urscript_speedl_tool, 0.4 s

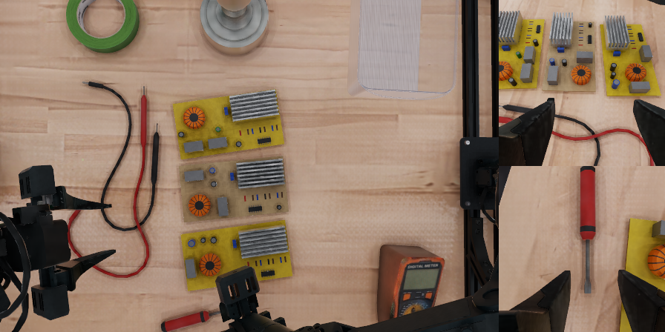R -7 632 -228, -40 91 -10, -24 0 97, 34. L -180 543 -70, 73 68 8, 12 0 -99, 57. Camera 704, 4 100 3, 100 -4 0

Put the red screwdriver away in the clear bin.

speedl(in_tool([0.013, -0.001, 0.018, 0.00, -0.01, -0.01]), a=5) # right
rq_move(145) # right
speedl(in_tool([-0.002, -0.003, -0.003, -0.02, 0.02, 0.01]), a=5) # left
rq_move(70) # left
